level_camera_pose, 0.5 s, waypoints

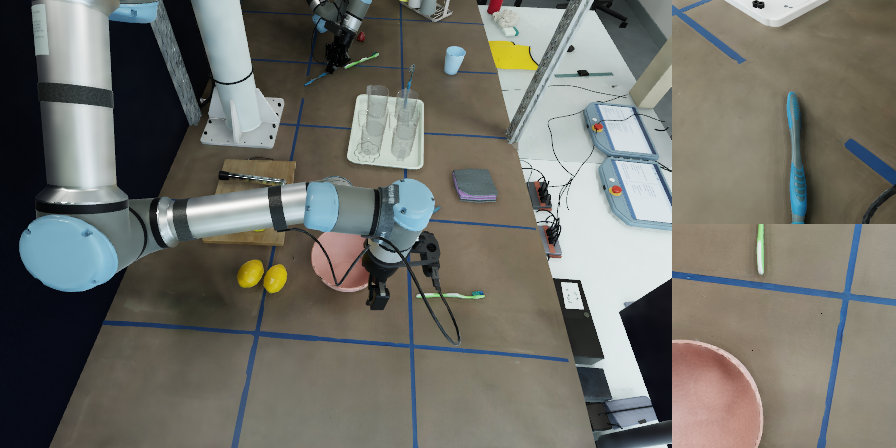R 78 767 371, -12 99 4, 5 5 -100, 88. L -16 969 1457, -43 82 -37, -65 0 76, 18. Camera 985, 1 82 57, 100 -1 0
R519692343488599504505505400088 L496742614457582463435500576018

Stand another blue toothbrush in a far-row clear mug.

L496743614457582462435500576000
